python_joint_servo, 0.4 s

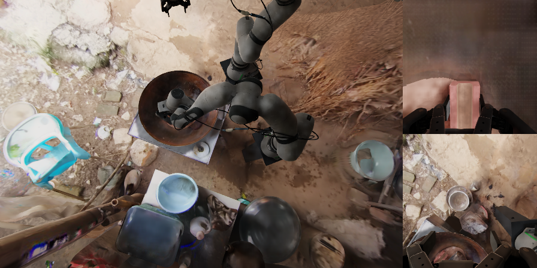R joints -15 -29 -22 -132 -11 104 63, 306 -561 501, 0 0 -100, -99 11 0, 89. L joints -51 51 12 -97 9 162 -92, 572 -160 97, 33 -1 -94, 58 -78 21, 47. Camera 493 289 1413, -7 -19 -98, -93 36 0
right.servo_j([-0.266, -0.509, -0.385, -2.301, -0.188, 1.816, 1.107])
right.gripper.move(0.089)
left.servo_j([-0.888, 0.892, 0.217, -1.696, 0.165, 2.822, -1.604])
left.gripper.move(0.047)

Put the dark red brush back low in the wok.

left.servo_j([-0.889, 0.889, 0.218, -1.697, 0.164, 2.820, -1.602])
left.gripper.move(0.066)
